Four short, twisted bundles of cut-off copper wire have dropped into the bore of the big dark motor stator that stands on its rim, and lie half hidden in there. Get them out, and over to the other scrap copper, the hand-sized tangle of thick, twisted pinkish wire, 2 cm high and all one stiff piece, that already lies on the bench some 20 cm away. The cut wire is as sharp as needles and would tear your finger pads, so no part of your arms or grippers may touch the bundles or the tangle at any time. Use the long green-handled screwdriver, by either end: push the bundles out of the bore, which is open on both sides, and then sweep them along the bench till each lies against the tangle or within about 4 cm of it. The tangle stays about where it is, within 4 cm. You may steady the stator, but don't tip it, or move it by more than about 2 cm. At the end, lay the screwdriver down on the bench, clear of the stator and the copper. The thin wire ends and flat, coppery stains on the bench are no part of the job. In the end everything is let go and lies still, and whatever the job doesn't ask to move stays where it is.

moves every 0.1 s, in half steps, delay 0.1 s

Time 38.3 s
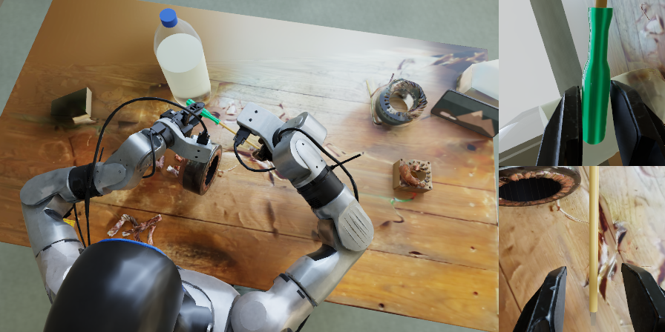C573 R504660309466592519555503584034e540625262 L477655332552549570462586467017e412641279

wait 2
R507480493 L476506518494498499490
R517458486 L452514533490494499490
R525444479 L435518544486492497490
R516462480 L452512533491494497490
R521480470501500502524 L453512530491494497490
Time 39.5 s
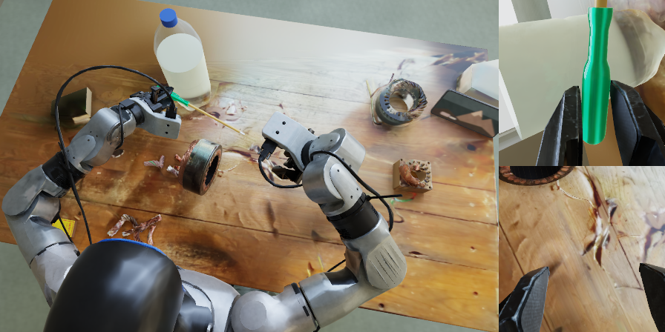C573 R515649299467591526557497582063e548619249 L457661345546558568465582454017e407639275

R535496447509500503512 L425528531484492501490
R517490463509496503500 L444518524488494500490
R500488486507496503500 L446520516487494501490
R493492497502496503500 L442528513482496502490
L432536513481496503490
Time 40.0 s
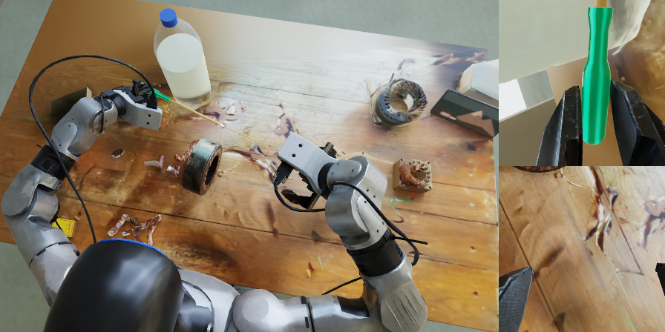C573 R521647292466589531557493582080e551617237 L444667350540566564464575445017e407638275

L450528508485496503490
L453536497483498504490
L449544490479500509490
R502504499 L442550487479500511490
L453540490482500509490
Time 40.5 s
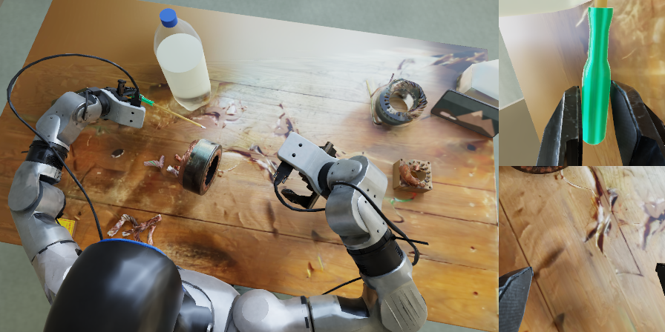C573 R520647292466589531557493582080e551617237 L432676351535576555462565435017e409639277

L463536483485500510490
L468534480487500509490
L473530480488502508490
L473528484488500508490
L481524486490502506490
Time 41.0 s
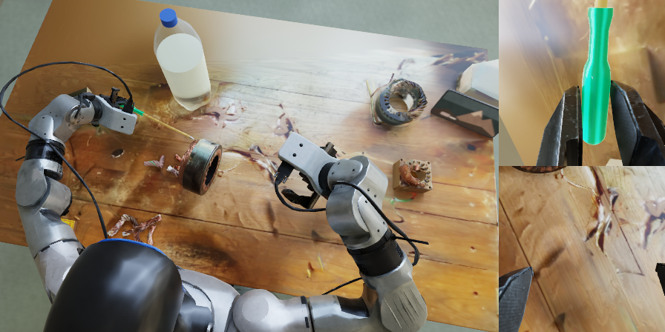C573 R521648292465589531557494582080e551617237 L425683348530583547457555429017e412639279

L484516489493502504490
L485512491495500503490
L487510491495500503490
L491510494
L488510493495500503490
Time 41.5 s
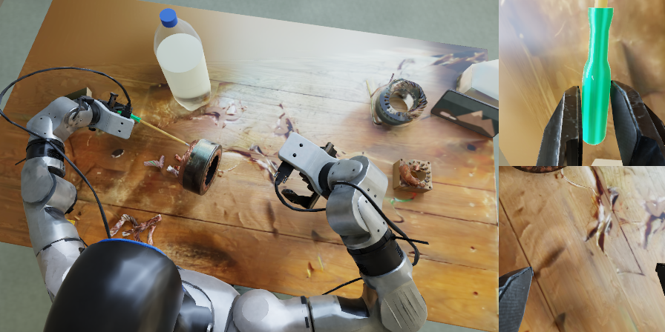C573 R521648292465589531557494582080e551617237 L422687346528586542455551426017e414639280

L488510493
L491506497
L494502499
L494500499
hold
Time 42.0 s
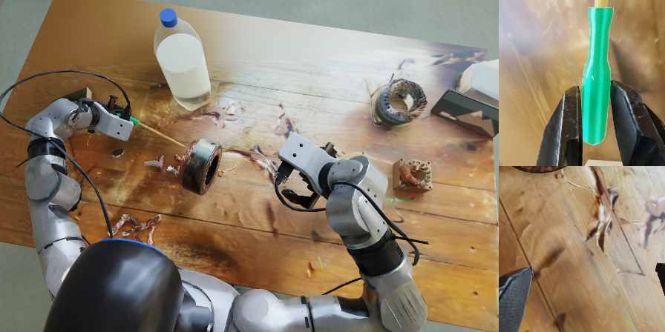C573 R521648292465589531557494582080e551617237 L421688345527587541454549426017e415639281

hold
hold
L508510495499500503490
L517522489
L527526490500500500490e473520477
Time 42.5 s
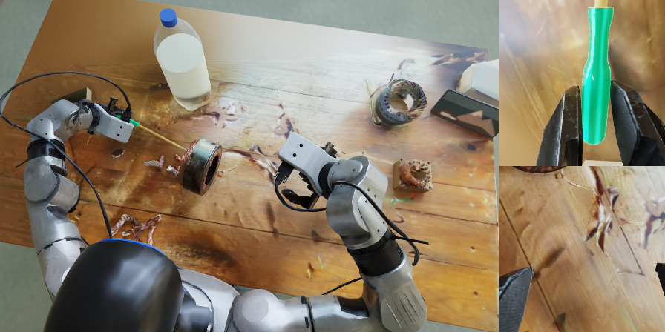C573 R521648292465589531557494582080e551617237 L420691343525588539453547425017e414640280

L528520496502500499490
L512520497501498502490
L505520497502498503490
L491514482499500506490
L486508466493504507490
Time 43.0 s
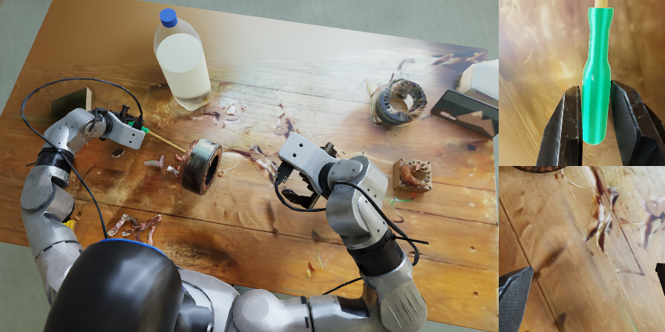C573 R521648292465589531557494582080e551617237 L425695342525588540451547426017e410643277

L480506454488506508490
L484504453486506504490
L486502452488506503490
L487500454488506503490
L490500452488504503490
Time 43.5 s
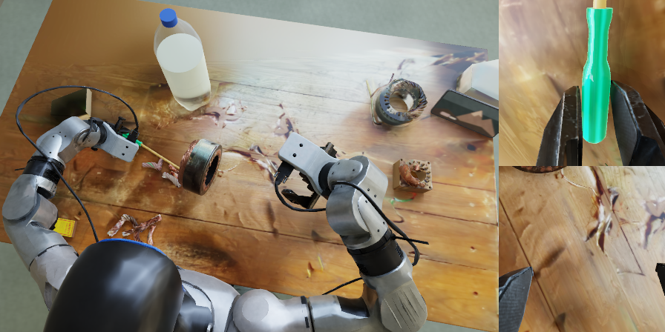C573 R521648292465589531557494582080e551617237 L421697333521592532444538426017e404642272

L493500452488502503490
L492500450489500502490
L490500452489498502490
L486498456491496501490
L487498465491494501490
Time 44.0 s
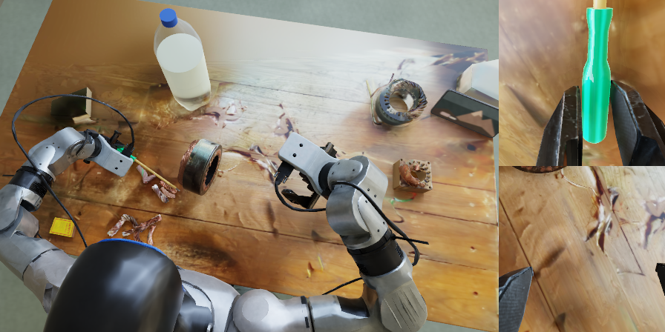C573 R521648292465589531557494582080e551617237 L418697323517595525441530425017e399639266

L486500471493492500490
L491500479494494499490
L491500482494494499490
L489500483496494500490
L485502481496494500490
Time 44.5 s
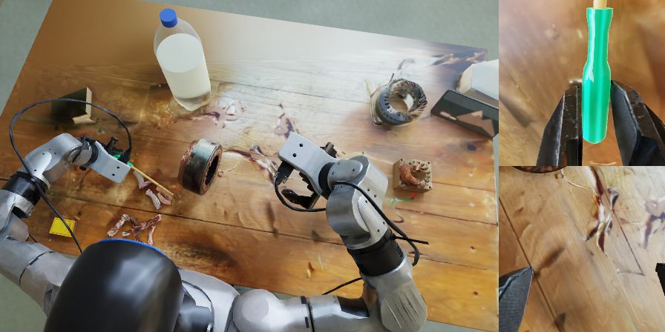C573 R521648292465589531557494582080e551617237 L417697318515596522442527423017e397637263

L487502480496494500490
L488500481494494499490
L488500481494494499490
L491502487496494498490
L494502490497494499490
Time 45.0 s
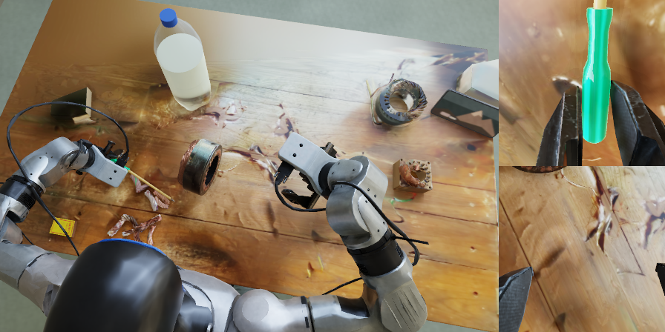C573 R521648292465589531557494582080e551617237 L415697316514597521442525422017e396635262

L494502494
L492500495
L491502494
L491502494
L491502494
L491500494
L491500494
L491502494
L494502494
L494502494
L494502494
L482502479494488499490
L472502463491480501490
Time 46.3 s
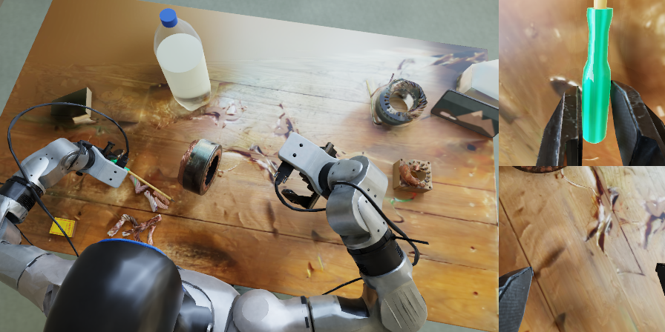C573 R521648292465589531557494582080e551617237 L414697315513597521443525421017e395635261

L468502454491476501490
L474500455491476501490
L477502453491476501490
L480502454493474500490
L485504465494482499490
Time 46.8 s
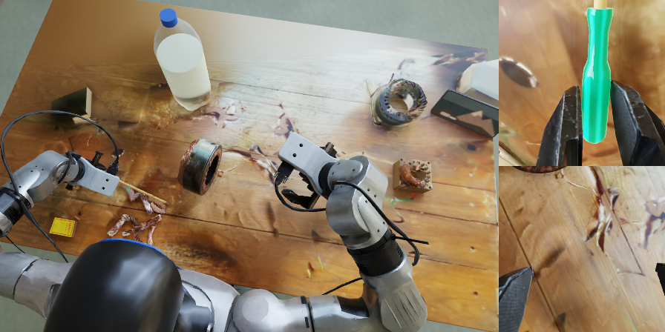C573 R521648292465589531557494582080e551617237 L408696306508598518456520412017e393629256

L486506466493482500490
L486506466493482500490
L482504464494482502490
L487504473494488502490
L489506476494488502490
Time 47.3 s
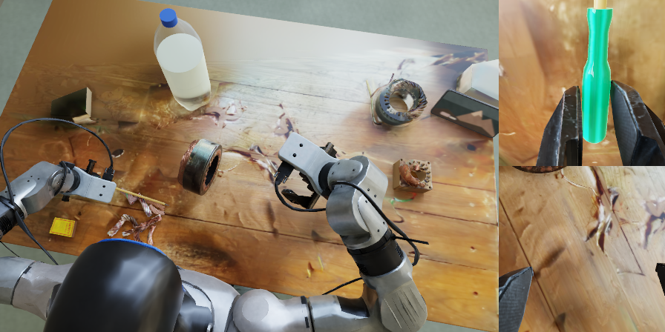C573 R521648292465589531557494582080e551617237 L406696301506598517466518408017e392624253

L487506475494488502490
L485506474494488502490
L483506473494488502490
L484508472494488502490
L484508472494488502490
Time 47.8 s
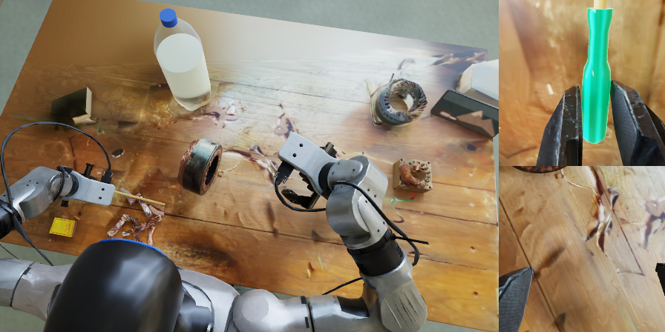C573 R521648292465589531557494582080e551617237 L405696298505598516472517406017e392622252

L486508478494492502490
L486508483492494503490
L488508484492496503490
L489508486494496502490
L490508485494496502490
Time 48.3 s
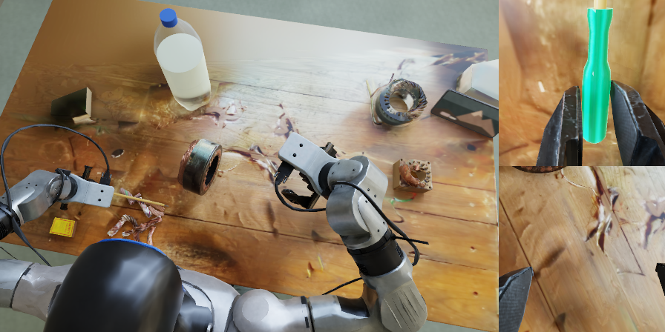C573 R521648292465589531557494582080e551617237 L405696296505599516474517405017e393621251

L489508486494494502490
L489508486494494502490
L489508486494496502490
L490506488494496502490
L489506486494496502490
L487506487495496503490
L488506489495496503490
L490506488495496503490
L487490499496496505490
L485472510498496508490
L471472528500498507490
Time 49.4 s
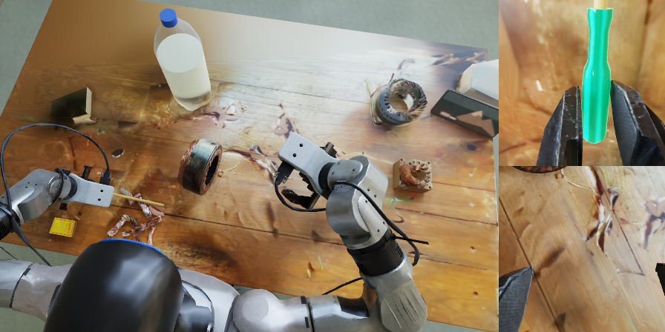C573 R521648292465589531557494582080e551617237 L405695296504599515474515405017e393621251

L455480541503500505490
L441494549504502502490
L437498550504504502490
L446510537503502505490
L456520524504500507490
